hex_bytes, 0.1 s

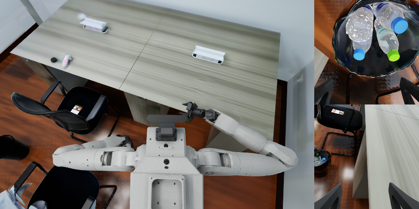R 160 1045 527, -79 42 45, 38 -24 89, 61. L -346 1526 417, -14 97 19, -80 0 -59, 89. Camera 1142, -1 88 47, 100 2 0

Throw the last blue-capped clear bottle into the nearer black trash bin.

8008008008008008005377CF7DE6FE7EB8867F6000
